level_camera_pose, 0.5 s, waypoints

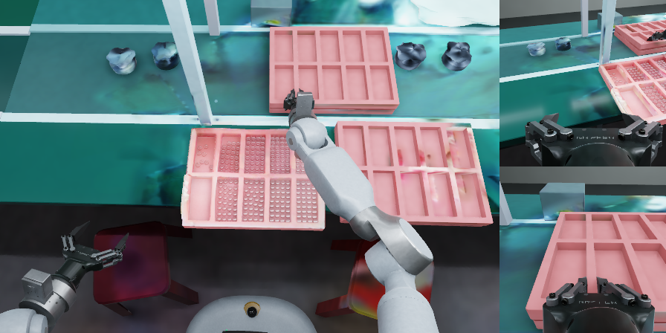R 132 973 650, 2 54 84, 100 0 -3, 16. L -361 843 177, 22 56 80, 96 2 -27, 102. Camera 1024, -2 93 37, 100 2 0
R533743413502554584600500497016 L410711294522556580596502473102

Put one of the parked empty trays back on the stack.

R533736413502553585600501498002
